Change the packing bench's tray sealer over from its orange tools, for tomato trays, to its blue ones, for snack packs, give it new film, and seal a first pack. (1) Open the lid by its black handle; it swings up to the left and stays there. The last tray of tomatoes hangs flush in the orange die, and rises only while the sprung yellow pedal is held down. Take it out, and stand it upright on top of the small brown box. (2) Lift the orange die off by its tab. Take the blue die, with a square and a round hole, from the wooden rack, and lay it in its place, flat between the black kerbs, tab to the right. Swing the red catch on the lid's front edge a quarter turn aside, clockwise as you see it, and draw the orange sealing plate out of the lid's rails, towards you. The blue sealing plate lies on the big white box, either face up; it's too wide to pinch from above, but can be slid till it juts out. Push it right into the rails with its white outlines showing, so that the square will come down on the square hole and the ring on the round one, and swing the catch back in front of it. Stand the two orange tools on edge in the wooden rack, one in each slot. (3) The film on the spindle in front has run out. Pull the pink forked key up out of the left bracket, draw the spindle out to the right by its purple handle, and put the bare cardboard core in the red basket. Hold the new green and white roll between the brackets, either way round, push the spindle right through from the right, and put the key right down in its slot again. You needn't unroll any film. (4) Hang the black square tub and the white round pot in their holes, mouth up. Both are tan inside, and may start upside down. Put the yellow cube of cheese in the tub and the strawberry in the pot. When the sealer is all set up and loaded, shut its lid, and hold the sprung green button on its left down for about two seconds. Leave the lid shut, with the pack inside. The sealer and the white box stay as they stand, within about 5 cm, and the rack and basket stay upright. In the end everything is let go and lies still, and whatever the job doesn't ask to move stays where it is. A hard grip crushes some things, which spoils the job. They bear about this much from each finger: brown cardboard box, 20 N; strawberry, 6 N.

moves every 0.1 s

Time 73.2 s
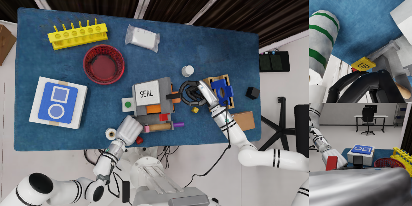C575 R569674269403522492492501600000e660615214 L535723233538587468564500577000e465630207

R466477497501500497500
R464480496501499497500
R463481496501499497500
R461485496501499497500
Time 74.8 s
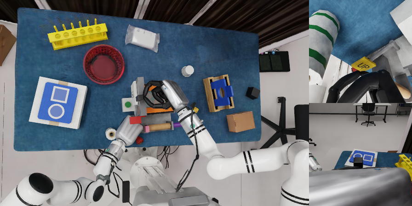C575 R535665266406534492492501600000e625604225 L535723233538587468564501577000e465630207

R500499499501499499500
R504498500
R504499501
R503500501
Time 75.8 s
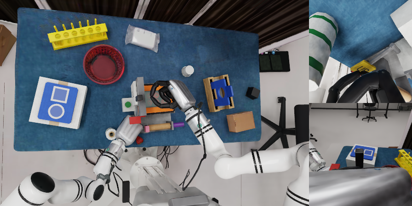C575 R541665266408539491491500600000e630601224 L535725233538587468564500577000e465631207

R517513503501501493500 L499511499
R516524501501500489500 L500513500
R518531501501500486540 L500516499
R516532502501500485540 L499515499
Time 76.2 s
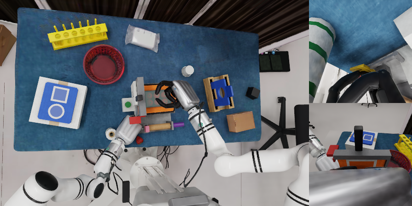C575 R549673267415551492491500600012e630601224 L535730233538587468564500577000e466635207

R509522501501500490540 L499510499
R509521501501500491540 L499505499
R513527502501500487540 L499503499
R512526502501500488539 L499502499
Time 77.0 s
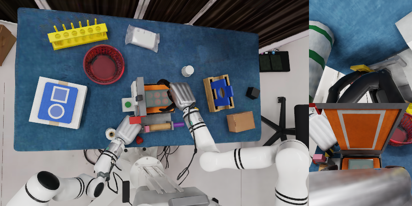C575 R559696269438578494491500600092e618606225 L535732233538587468564500577000e467637206

R511528501501500488500 L499502499
R509525500501500491500 L499502499
R505521501501500494500 L499502499
R504520501501500495500 L499502499
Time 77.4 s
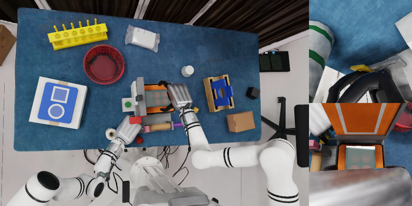C575 R563704269447584495491500600092e613611225 L535732233538587468564500577000e467637206

R502518500500500496500 L499502499
R502513500500500497500 L499502499
R500510500 L499502499
R499509499 L499502499
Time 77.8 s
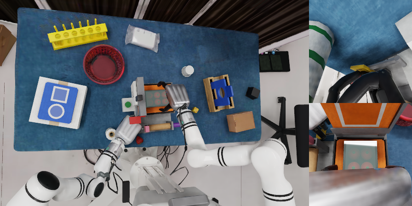C575 R563710269450587495491500600092e611615225 L535732233538587468564500577000e467637206

R499508499 L499502499
R499507500 L499502499
R499507501 L499502499
R499507500 L499502499
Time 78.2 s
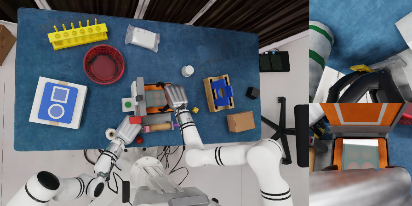C575 R563713269450587495491500600092e610618225 L535732233538587468564500577000e467637206

R499507500 L499502499
R500504500500500500460 L499502499
R500502500500500500460 L499502499
R500501500500500500471 L499502499
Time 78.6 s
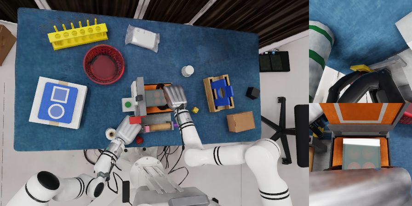C575 R563714269450587495491500600069e610619225 L535732233538587468564500577000e467637206

R500501500500500500481 L499502499
R500501499500500500481 L499502499
R500501499500500500481 L499502499
L499502499
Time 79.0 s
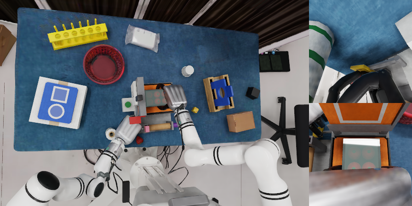C575 R563714269450587496491500600069e610619225 L535732233538587468564500577000e467637206

L499502499
L499502499
L499502499
L499502499
L499502499
L499502499
L499502499
L499502499
L499502499
L499502499
L499502499
L499502499
R500486500 L499502499
R500471500 L499502499
R503459501 L499502499
R508459499502499501490 L499502499
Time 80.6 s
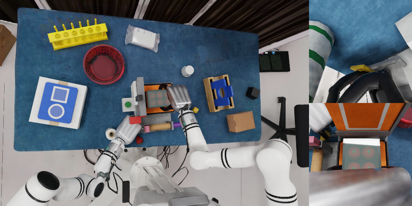C575 R564706268451587494491501600069e611611225 L535732233538587468564500577000e467637206

R507473500 L499502499
R516486497503497501490 L499502499
R527494490504495501490 L499502499
R526497493503497500490 L499502499
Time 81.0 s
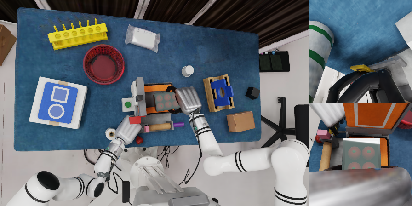C575 R571700265450586494486498599069e620607225 L535732233538587468564500577000e467637206

R524499493502498500490 L499491499
R527500490503496501490 L499481499
R529502490503497500490 L499480502
R529501490503498501490 L497481501502499500500
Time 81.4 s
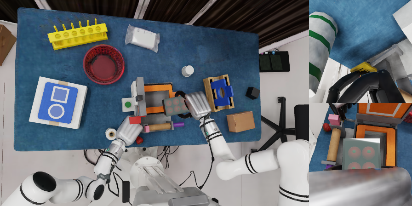C575 R581701260449586494481495598069e628609225 L535726233538587468564500576000e465632207

R531500489503498501490 L496479499503500501500
R537502488502499500490 L496477498503500501500
R536501488 L494479496506500503500
R535500488502501501490 L492482492509501504500
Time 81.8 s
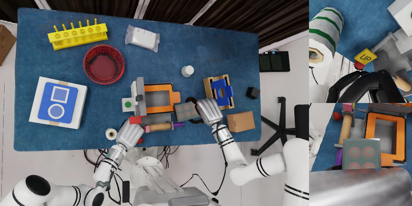C575 R594702254448585495479493597069e639612224 L534717231534590474566497575000e463629206

R535499488 L491484489509501504500
R536499487501503501490 L491486490510501505500
R536499487501504501490 L492488491511501505500
R535499487501504501490 L493490490511502504500
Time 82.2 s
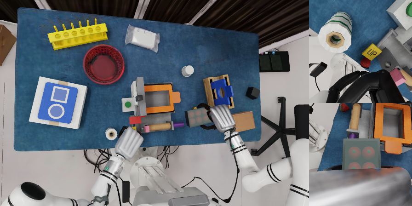C575 R608703248447585497482492598069e649614220 L530712227526596488568490572000e460632201

R535498488500504501490 L494490493511503504540
R536498489500504500490 L494490496511503505540
R537498489501504500490 L494490497511503505540
R537498490501504500490 L495491498510503505540
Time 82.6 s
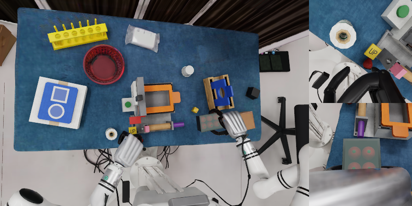C575 R622704242446584498487493599069e659614215 L528708226518598502573485567048e458636197

R538498491500503499490 L495491499511504505540
R538498493500503499490 L495491500511504505539
R538498495 L495492501511504506525
R539499496500502499490 L496491502511504505512
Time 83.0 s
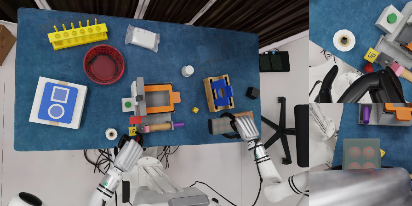C575 R636704238445584499490495599069e665612209 L526704226511598517578481559090e457637194

R539499497 L496491502510504505505
R539499500500501498490 L495491503510504506500
R539499502 L495491503511505506500
R539498504500500497490 L494491503511505506500
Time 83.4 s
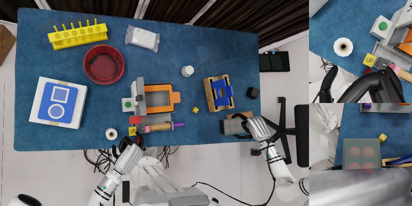C575 R649704238446584499492496600069e669609205 L525700227505595530583479552091e457638193

R539499505500499497490 L494491504511505506500
R539498508500498497490 L494491504511505506500
R539499508500497497490 L494491504511505506500
R539499509500497497490 L495491504510505507500
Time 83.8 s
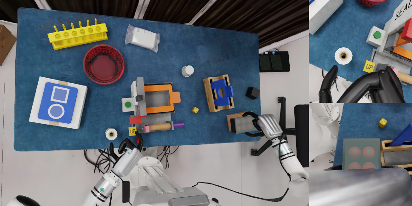C575 R666705240448585496490499599069e671608202 L523696229500589546589480541091e456637193

R538500509499497497490 L495491505510505507500
R535499508499497497490 L495491504510505506500
R522499506500498497490 L496494503507503504500
R509499503 L495492505508505506500
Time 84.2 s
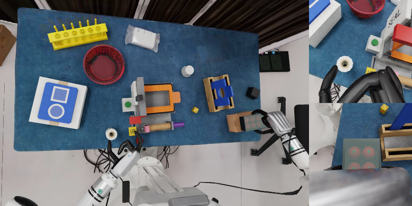C575 R677705242451587493487501599069e673609201 L522693230496583556593482533091e456635194

R500498502 L494488507512508509500
R500498502 L493486509513509510500
R500498502 L494488508510508509500
R500498502 L494490507508507508500
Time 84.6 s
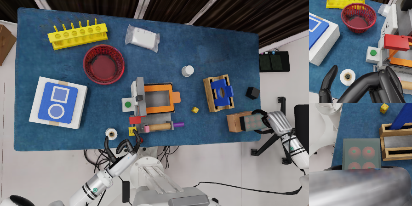C575 R677705242451587493487501599069e673609201 L520689233494574567597489522091e456630196

R499498502 L495493506506506507500
R499498502 L496494505505505506500
R499498501 L497495504504504505500
L497496504504504505500
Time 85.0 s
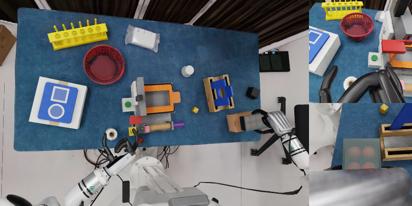C575 R677705242451587493487500599069e673609201 L518686235493568573599496514091e456624198

L497496504504504505500
L497495504504504504500
L498497502502503503500
L498499501
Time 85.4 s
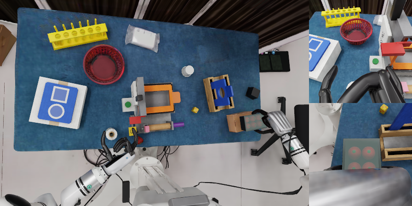C575 R677705242451587493487500599069e673609201 L517684236493564576600500509091e456622199

hold
hold
hold
R500508501
R500515501
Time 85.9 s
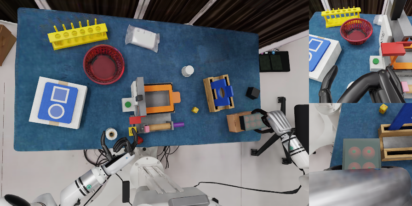C575 R677706243451587494487500599069e673610200 L517684236493564576600500509091e456621199

R500518499
R501515498500500501490
R501511499
R501509499
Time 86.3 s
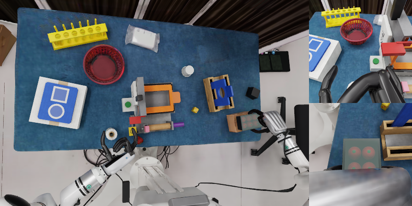C575 R677711242450587494486499599069e674616200 L517684236493564576600500509091e456621199

R500508500
R501509499
R501509499
R501508499
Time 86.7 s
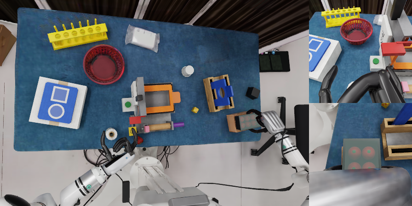C575 R677714242450587494486499599069e674618199 L517684236493564576600500509091e456621199

R500505499500500500532
R501502499500500500532
R501501500500501500521
R501501499500501500506
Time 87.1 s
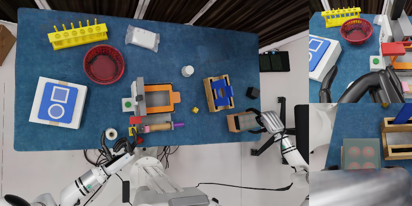C575 R677715243450587494486499599090e674619199 L517684236493564576600500509091e456621199

R500502499
R501502499
hold
hold
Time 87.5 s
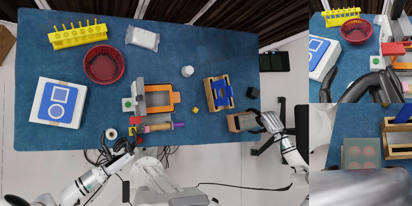C575 R677715242450587494487499599090e674618199 L517684236493564576600500509091e456621199

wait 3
R493481498500501501500
R487462497500501503500
R477468496501503505500
R470485492501505506500
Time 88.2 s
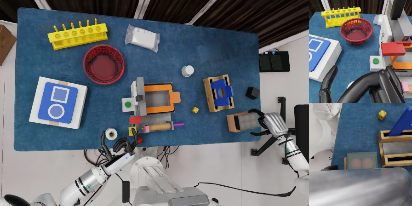C575 R672706241448585496489498599090e673610200 L517684236493564576600500509091e456621199

R467495490500504507500
R467496495501504506500
R465498497501504506500
R461499496501504508500
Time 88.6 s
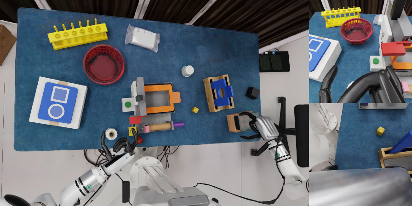C575 R659705238440580499495497600090e673609201 L517684236493564576600500509091e456621199

R476500498500502505500
R476499501500502503478
R470498504501502503478
R460498505501502505488
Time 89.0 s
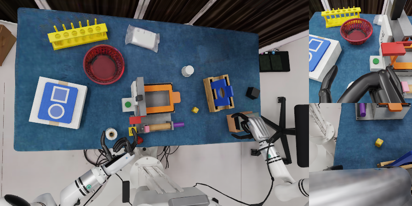C575 R648705238436577502499496600072e672611202 L517684236493564576600500509091e456621199

R475499503500501503500
R475498506500501503500
R471497510
R461496512501500503500
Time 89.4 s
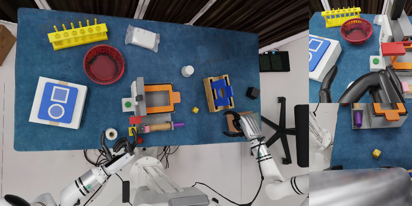C575 R635704241434575504501496600072e669613206 L517684236493564576600500509092e456621199

R475497508
R476498509
R472499514500500501500
R462497516500499503500
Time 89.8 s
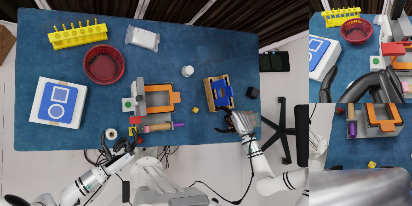C575 R625704246432574504502495600072e664614210 L517684236493564576600500509092e456621199

R476499509
R477501511500499503500
R474504516500499504500
R467503520500497505500
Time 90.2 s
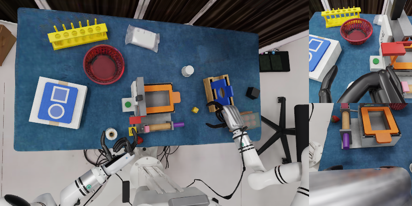C575 R616704251430571504501496600072e660616214 L517684236493564576600500509092e456621199

R479502512500498503500
R481504514499498504500
R478509520498498506500
R473510525499496507500
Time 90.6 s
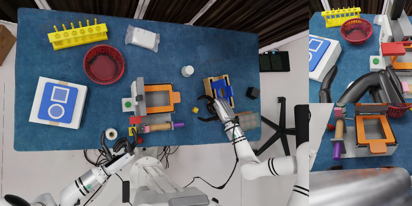C575 R606707259424564500498498600072e655618217 L517684236493564576600500509092e456621199

R483507515500497504500
R484509515500497505500
R480513520498497508500
R479514521498496508500
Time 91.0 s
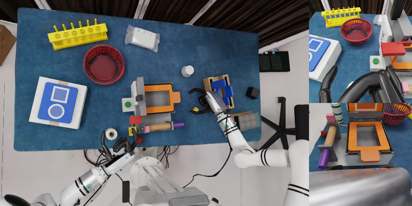C575 R599711265418558497496499600072e653621218 L517684236493564576600500509092e456621199

R481512516499496506500
R484511512500497504500
R487510509500498503500
R489508507499499503500
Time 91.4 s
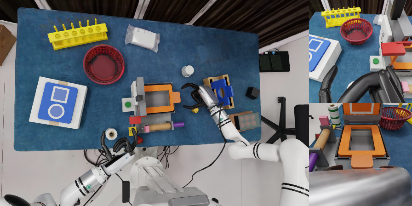C575 R592715271414551493492500600072e649627219 L517684236493564576600500509092e456621199

R493504503
R494503501
R493503500
R492504500
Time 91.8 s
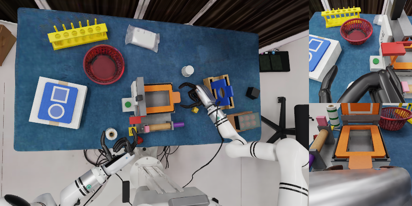C575 R590717271414550493492501600072e648629219 L517684236493564576600500509092e456621199

R492504500
R492503500
R492503500
R495502500
